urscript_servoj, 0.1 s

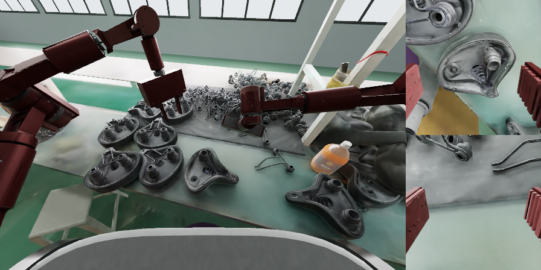R joints 12 74 -14 -101 58 82 111, 559 -175 170, 66 -10 -75, -30 -94 -13, 63. L joints -15 79 -7 -68 -113 100 -108, 518 122 294, -15 -16 -98, 71 -70 0, 62. Base. Camera 60 -1 648, 69 0 -72, 0 -100 0
servoj([0.2172, 1.2986, -0.2417, -1.7613, 1.0108, 1.4318, 1.9429]) # right
rq_move(80) # right
servoj([-0.2620, 1.3809, -0.1180, -1.1906, -1.9646, 1.7528, -1.8787]) # left
rq_move(82) # left
set_base([0.000, 0.000, 0.0000])

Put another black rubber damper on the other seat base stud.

servoj([0.2395, 1.2163, -0.2765, -1.7484, 0.9836, 1.3749, 1.8555]) # right
rq_move(79) # right
rq_move(85) # left
set_base([0.000, 0.000, -0.0001])
